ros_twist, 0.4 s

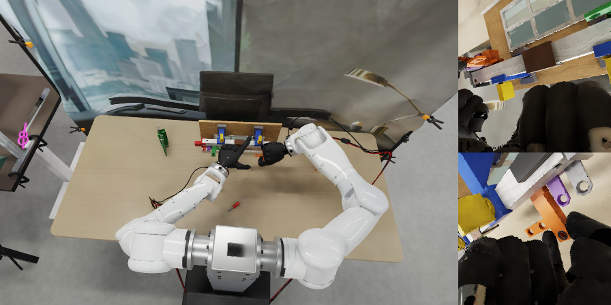R 472 -126 192, 31 5 -95, 19 -98 1, 23, tips -21 -136 202, -16 -162 196, -21 -125 110, -6 -125 109, 8 -117 98. L 469 -15 237, 42 -58 -70, 85 -1 53, 93, tips -70 79 200, -52 215 201, -19 123 108, -9 124 93, 8 116 92. Camera -135 20 1262, 50 2 -86, 7 -100 2

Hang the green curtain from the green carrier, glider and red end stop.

right_twist: {linear: {x: -0.005, y: -0.001, z: 0.011}, angular: {x: 0.01, y: -0.01, z: 0.00}}
right_gripper: {position: 0.027}
right_thumb: {thumb_x: 0.000, thumb_y: 0.000, thumb_z: 0.000}
right_index: {index_x: 0.000, index_y: 0.000, index_z: 0.000}
right_middle: {middle_x: 0.000, middle_y: 0.000, middle_z: 0.000}
right_ring: {ring_x: 0.000, ring_y: 0.000, ring_z: 0.000}
right_little: {little_x: 0.000, little_y: 0.000, little_z: 0.000}
left_twist: {linear: {x: -0.018, y: 0.020, z: -0.013}, angular: {x: 0.06, y: -0.05, z: -0.08}}
left_gripper: {position: 0.094}
left_thumb: {thumb_x: 0.000, thumb_y: 0.000, thumb_z: 0.000}
left_index: {index_x: 0.000, index_y: 0.000, index_z: 0.000}
left_middle: {middle_x: 0.000, middle_y: 0.000, middle_z: 0.000}
left_ring: {ring_x: 0.000, ring_y: 0.000, ring_z: 0.000}
left_little: {little_x: 0.000, little_y: 0.000, little_z: 0.000}
